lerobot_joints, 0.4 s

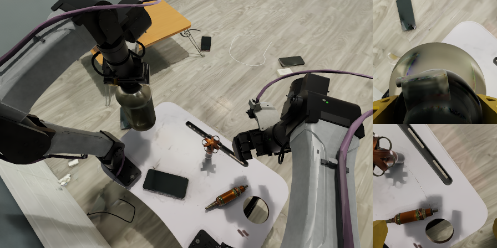R joints 17 86 82 -76 -8 -35, 273 -118 450, 14 20 -97, 81 -59 -1, 93. L joints 4 67 79 -91 -10 -37, 185 272 492, 16 19 -97, 68 -74 -4, 64. Camera 0 -101 914, 38 32 -87, 65 -76 0
{"right_j1.pos": 17.5, "right_j2.pos": 85.5, "right_j3.pos": 82.4, "right_j4.pos": -75.6, "right_j5.pos": -8.4, "right_j6.pos": -35.3, "right_grip.pos": 99, "left_j1.pos": 4.0, "left_j2.pos": 67.0, "left_j3.pos": 78.7, "left_j4.pos": -91.4, "left_j5.pos": -10.4, "left_j6.pos": -37.1, "left_grip.pos": 68}

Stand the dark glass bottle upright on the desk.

{"right_j1.pos": 17.5, "right_j2.pos": 85.5, "right_j3.pos": 82.4, "right_j4.pos": -75.6, "right_j5.pos": -8.4, "right_j6.pos": -35.3, "right_grip.pos": 100, "left_j1.pos": -8.3, "left_j2.pos": 68.3, "left_j3.pos": 80.6, "left_j4.pos": -87.7, "left_j5.pos": -11.4, "left_j6.pos": -37.5, "left_grip.pos": 25}
